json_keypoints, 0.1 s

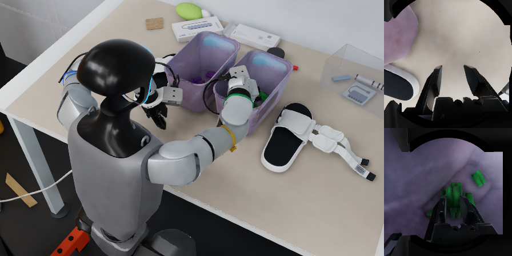R 441 -68 50, 49 30 -82, 68 -72 14, 25. L 251 82 49, 21 -25 -94, -84 -54 -5, 44. Camera -405 -450 929, 57 37 -74, 55 -83 0
{"right": {"points": [382.9, -104.0, 148.9, 426.2, -52.3, 47.2, 456.5, -84.4, 53.5]}, "left": {"points": [225.5, 112.4, 162.3, 224.2, 65.0, 47.6, 278.1, 99.3, 50.6]}}

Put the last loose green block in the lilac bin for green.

{"right": {"points": [383.0, -105.4, 146.4, 434.7, -62.5, 46.5, 448.2, -76.9, 49.3]}, "left": {"points": [225.5, 112.6, 162.4, 224.0, 64.8, 47.6, 278.5, 99.6, 50.7]}}
